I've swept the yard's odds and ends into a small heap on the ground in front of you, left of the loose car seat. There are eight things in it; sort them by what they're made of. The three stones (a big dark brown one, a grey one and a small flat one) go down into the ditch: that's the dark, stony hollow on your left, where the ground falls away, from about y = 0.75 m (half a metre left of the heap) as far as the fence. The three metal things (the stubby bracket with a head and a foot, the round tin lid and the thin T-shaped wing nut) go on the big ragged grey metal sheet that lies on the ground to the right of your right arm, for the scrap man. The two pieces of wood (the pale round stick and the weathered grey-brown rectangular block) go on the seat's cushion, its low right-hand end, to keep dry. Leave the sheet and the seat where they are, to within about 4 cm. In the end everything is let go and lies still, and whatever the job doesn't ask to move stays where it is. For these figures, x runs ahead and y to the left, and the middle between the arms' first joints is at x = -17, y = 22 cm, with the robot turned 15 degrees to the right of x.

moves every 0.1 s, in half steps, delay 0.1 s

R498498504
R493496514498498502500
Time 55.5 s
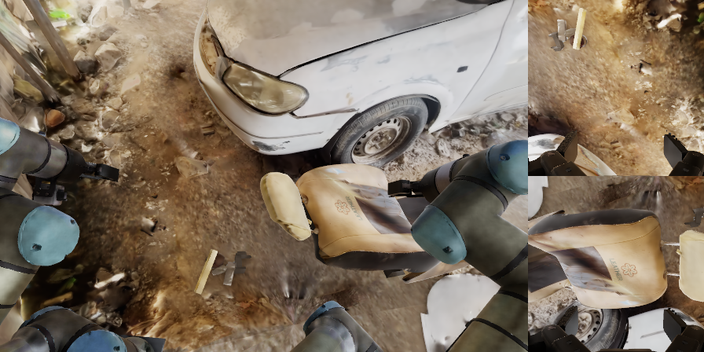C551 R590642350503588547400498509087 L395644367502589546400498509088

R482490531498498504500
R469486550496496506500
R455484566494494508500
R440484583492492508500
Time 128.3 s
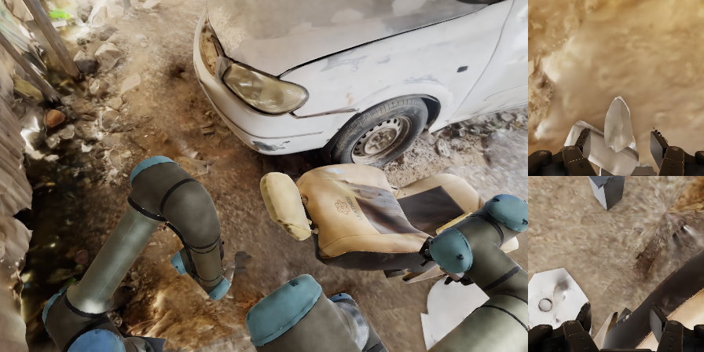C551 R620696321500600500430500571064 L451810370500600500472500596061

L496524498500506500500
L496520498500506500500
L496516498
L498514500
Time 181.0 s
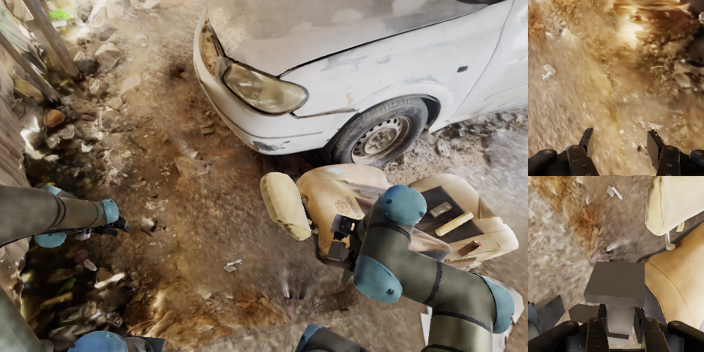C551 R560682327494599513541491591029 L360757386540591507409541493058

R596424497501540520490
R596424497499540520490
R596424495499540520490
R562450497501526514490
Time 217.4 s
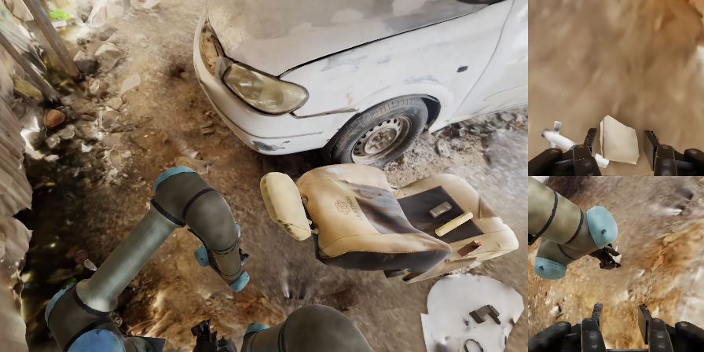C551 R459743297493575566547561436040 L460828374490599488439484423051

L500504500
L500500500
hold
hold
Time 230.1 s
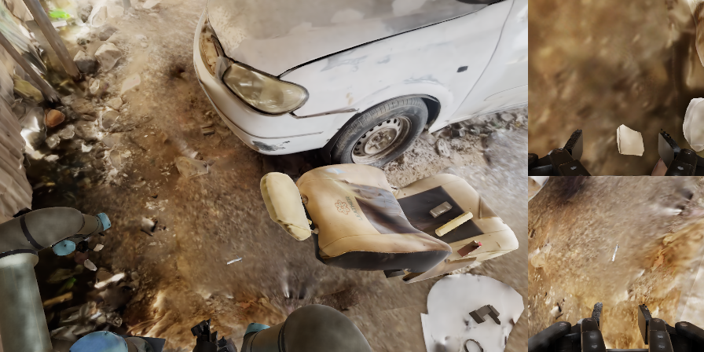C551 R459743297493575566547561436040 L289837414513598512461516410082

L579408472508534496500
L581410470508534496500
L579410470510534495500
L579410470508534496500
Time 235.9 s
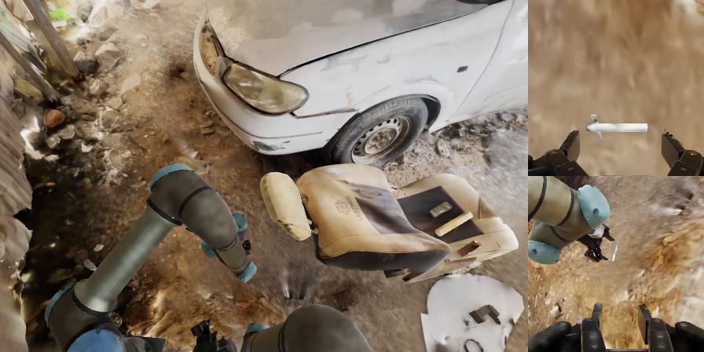C551 R459743297493575566547561436040 L466823386488599495408487462084

L498514500
L498512500
L498512500
L500510502
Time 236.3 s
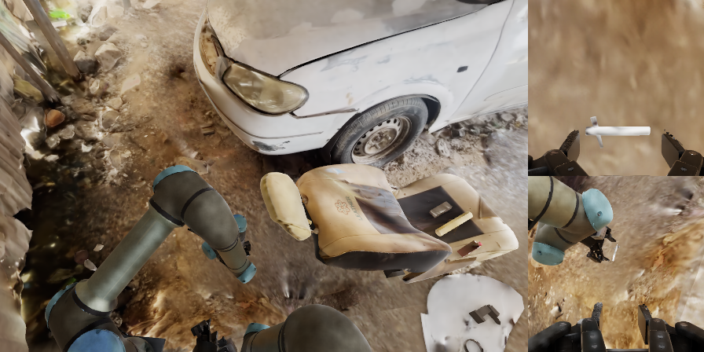C551 R459743297493575566547561436040 L466826386488599495408487462084

L500508500
L500506502
L498506500
L498508500
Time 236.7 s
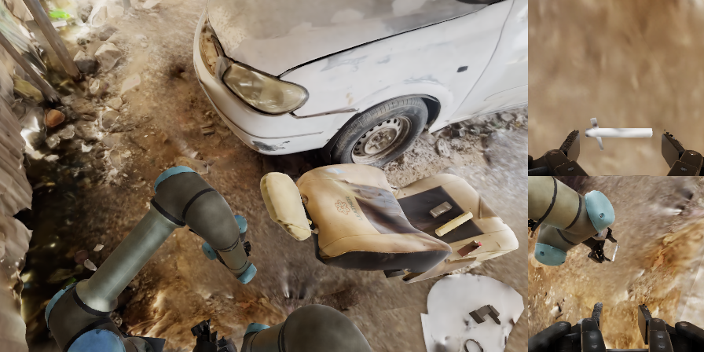C551 R459743297493575566547561436040 L466827386488599495408487462084

L498506500
L500506502
L500504502
L498506500
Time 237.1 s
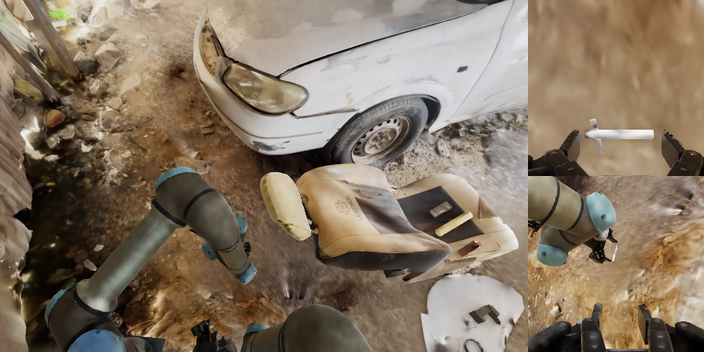C551 R459743297493575566547561436040 L466828386488599495408487462084

L498506500
L498506500
L500506502
L500504500
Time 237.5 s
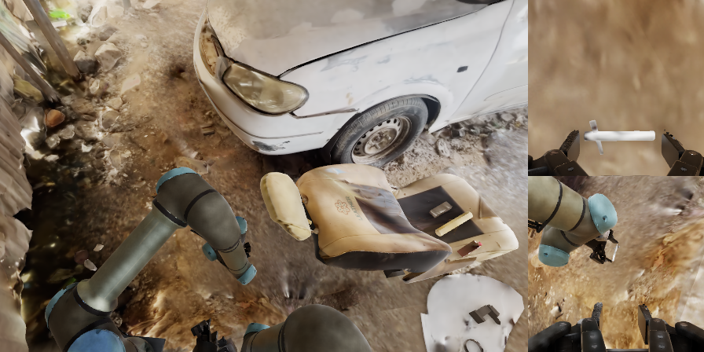C551 R459743297493575566547561436040 L465830386488599495408487462084

L500506502
L498504500
hold
hold
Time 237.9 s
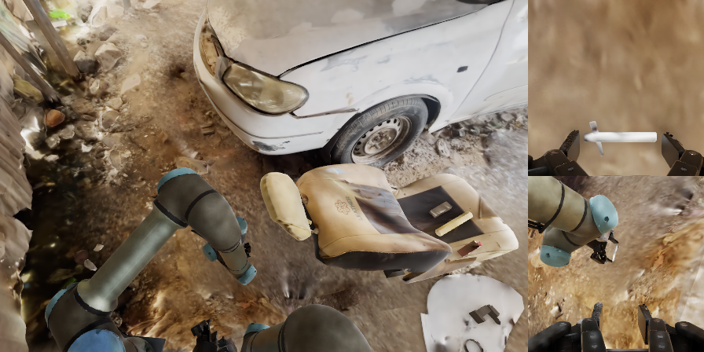C551 R459743297493575566547561436040 L465830386488599495408487462084

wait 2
L500502500
L500504500
L500506500
L500506500
L500506500
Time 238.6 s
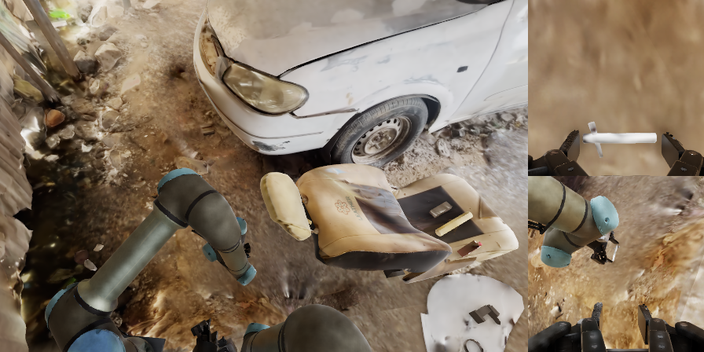C551 R459743297493575566547561436040 L465831386488599495408487462084

L500506500
L500506502
L500504502
L500504502
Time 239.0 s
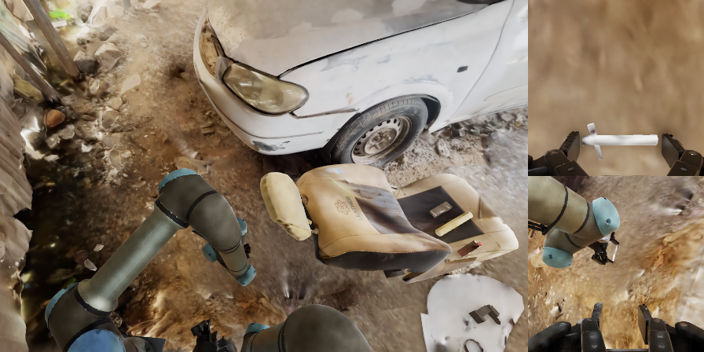C551 R459743297493575566547561436040 L465832386488599495408487462084

L500504500
L500506500
L500506500
L500500500
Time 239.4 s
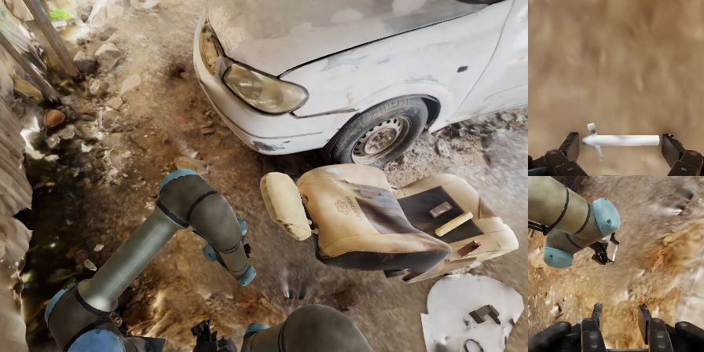C551 R459743297493575566547561436040 L465833386488599495408487462084

L500500500
hold
hold
hold
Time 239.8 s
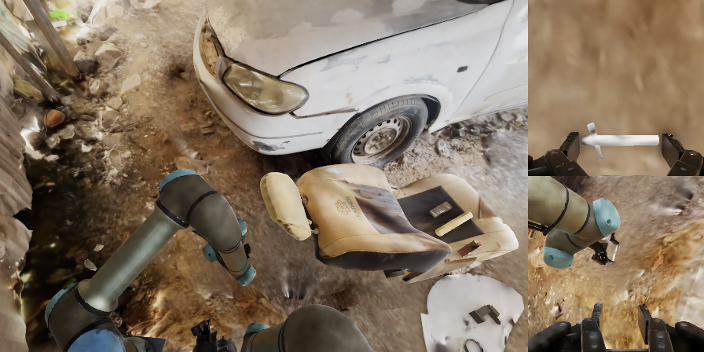C551 R459743297493575566547561436040 L465833386488599495408487462084

L500496500
L500494500
L500494500
L502494502
L502496502
L502496502
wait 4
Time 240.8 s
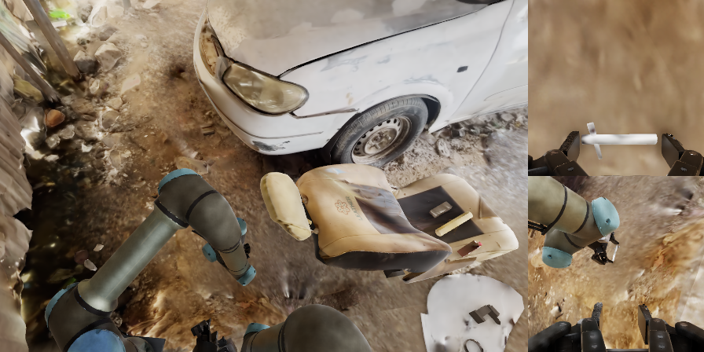C551 R459743297493575566547561436040 L465832386488599495408487462084

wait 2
L500500500500500500482
L500500500500500500482
L500500500500500500482
L500500500500500500491
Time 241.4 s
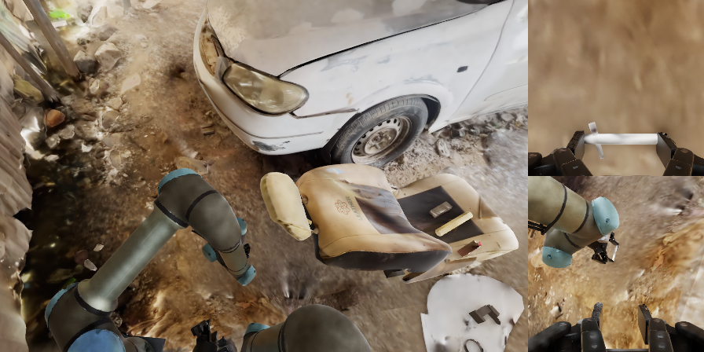C551 R459743297493575566547561436040 L465832386488599495408487462075

L500500500500500500491
L500500500500500500491
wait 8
L500478500
L500456498
L492436494496498496490
L483434489492498494490
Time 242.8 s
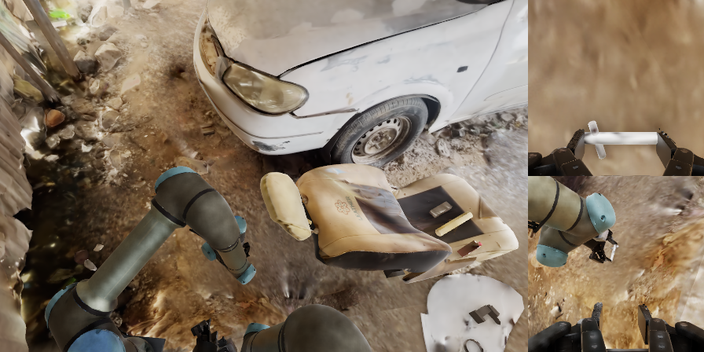C551 R459743297493575566547561436040 L465827386488599495408487462075

L471444482479496487490
L465454476471494480490
L465470478471492480490
L473478481477494483490
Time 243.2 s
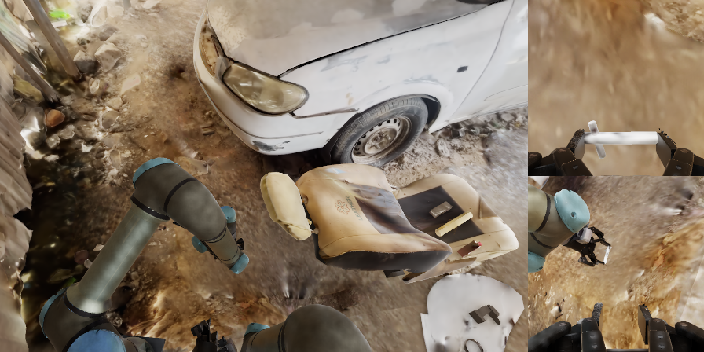C551 R459743297493575566547561436040 L460817382498598482409490460075

L477484483481496487490
L479484485481496487490
L479484487481496489490
L479484487481496489490
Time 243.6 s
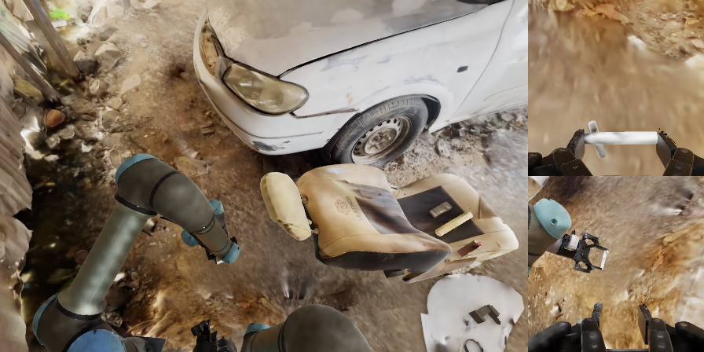C551 R459743297493575566547561436040 L455814379507595469409493459075

L477482485481494487490
L479484485483494487490
L479484487483496487490
L479484487483496487490
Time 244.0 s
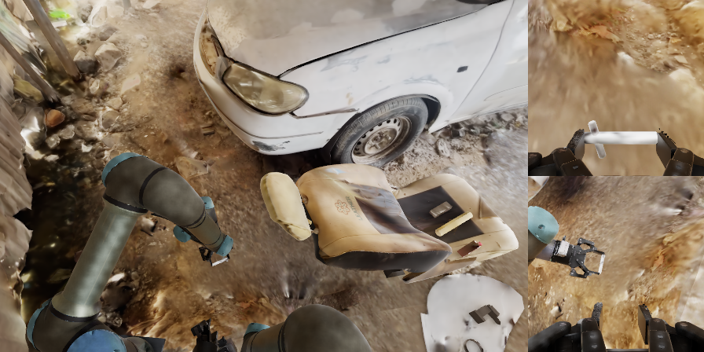C551 R459743297493575566547561436040 L451811376515590458410495456075

L479482487481496487490
L479484487483496489490
L488490495490498493490
L488492493492498492490
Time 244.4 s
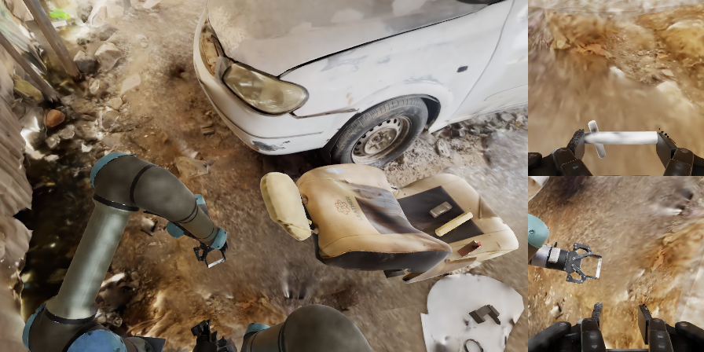C551 R459743297493575566547561436040 L447808374523583449411497455075

L490490493490496493490
L485490489487496491490
L487490491488496493490
L485494491490498493490
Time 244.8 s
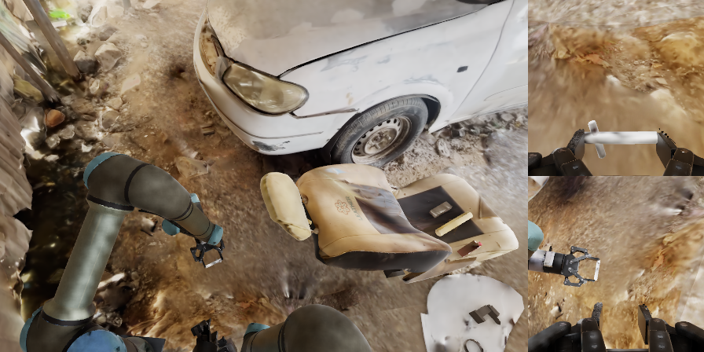C551 R459743297493575566547561436040 L445806372528579445412498453075

L488494493490498495490
L490496493492498494490
L492496494494498496490
L492496494494498496490
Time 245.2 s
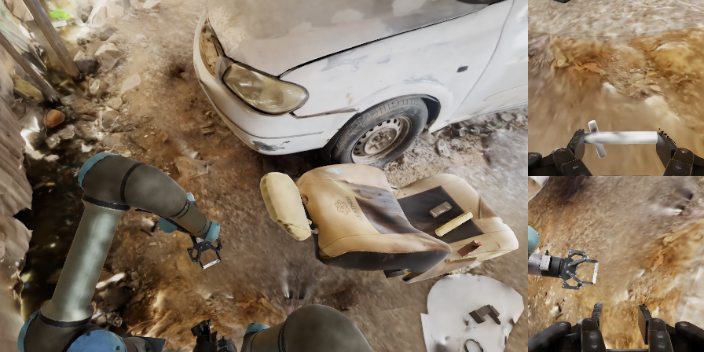C551 R459743297493575566547561436040 L443805371531574441412499452075

L492496494494500496490
L494496494494500494490
L494498494494498496490
L494500496494498496490
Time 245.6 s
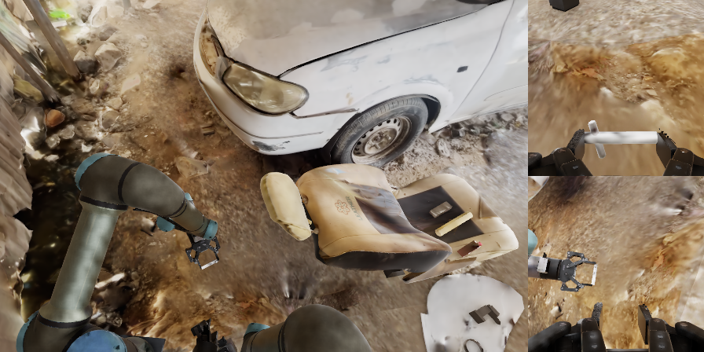C551 R459743297493575566547561436040 L442804370533571438412499452075

L494500496
L496500496496500496490
L496498494
L496498496496498496490
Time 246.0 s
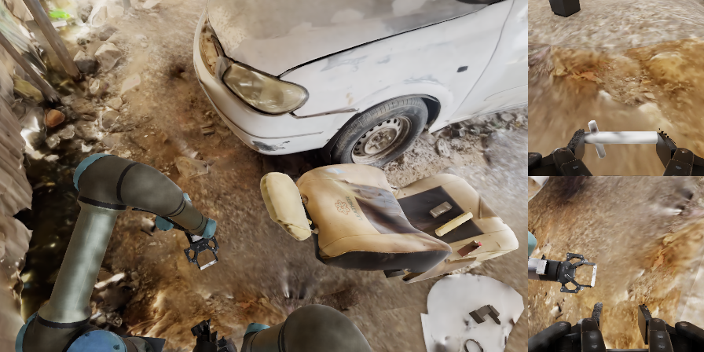C551 R459743297493575566547561436040 L441803369535569436413499451075

L496498496
L496498498496498498490
L496500496
L496500496496500498490
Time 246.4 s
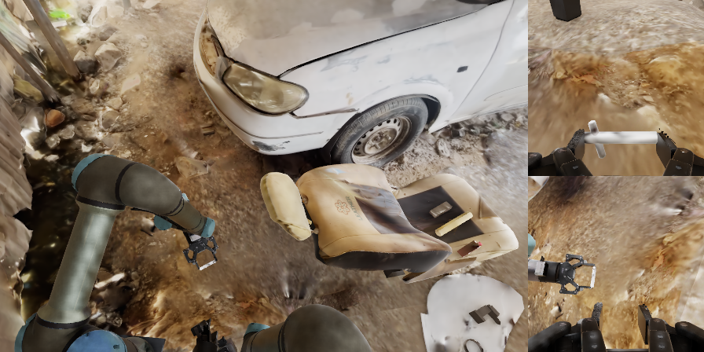C551 R459743297493575566547561436040 L440802369537567435413499450075

L496500496
L496498496496500496490
L496498496
L496498498496498496490
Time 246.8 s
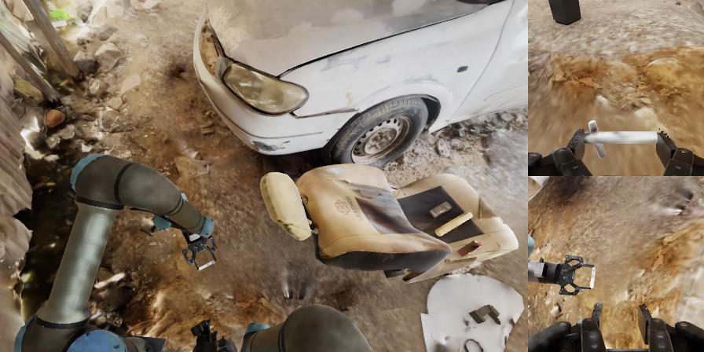C551 R459743297493575566547561436040 L439802368537565434413500450075

hold
hold
hold
hold
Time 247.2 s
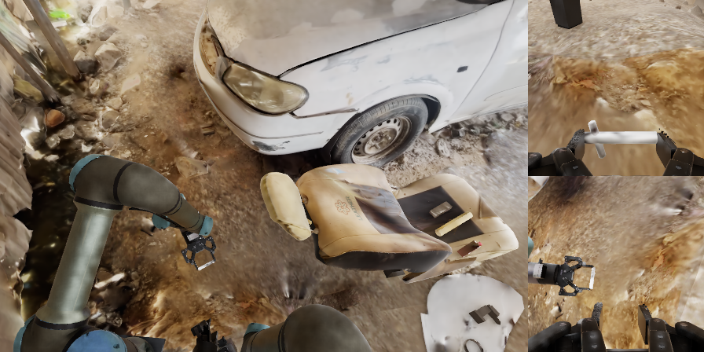C551 R459743297493575566547561436040 L439802368539564433414500450075

hold
R493512512498500500500
R474538545490500503500
R451572597480498507500
R440598647475496513500
R444610683477494519500
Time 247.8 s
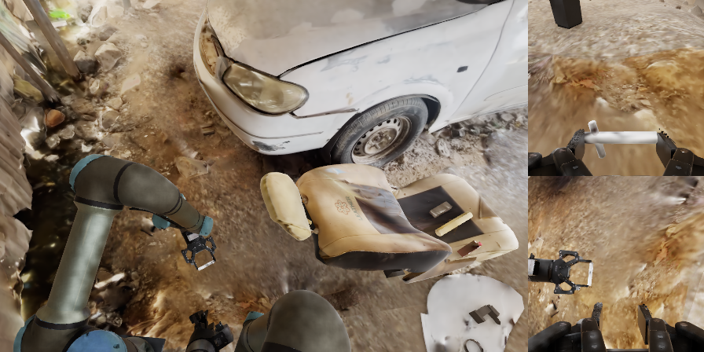C551 R453751308490579560546557432040 L439802368539564433414500450075

R461608700483492525500
R482594695489490525500
R503574664497488520500
R508546608501492514500
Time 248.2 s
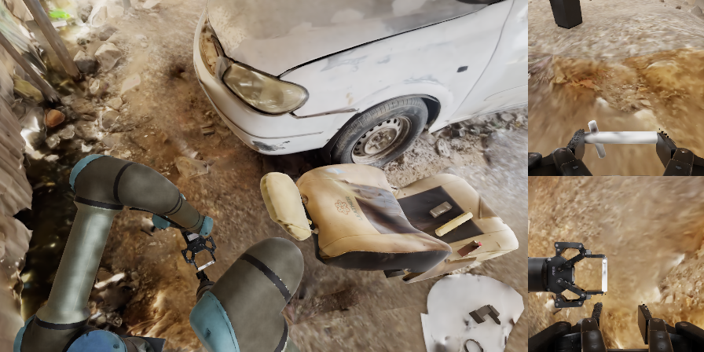C551 R447770343476582551541557429040 L439802368539564433414500450075

R507520548502496506500
R501504512
hold
hold
